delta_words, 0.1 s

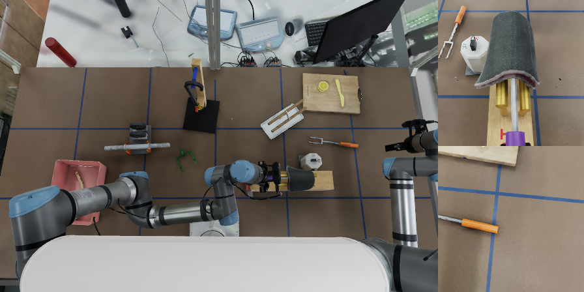R 820 1192 274, 6 99 10, 99 -7 8, 87. L 216 1175 131, 47 88 1, 2 0 -100, 21. Camera 1460, 0 97 23, 100 0 0

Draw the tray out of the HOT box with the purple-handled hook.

L left 1 up 66 away 16 tipaway 0 close 20
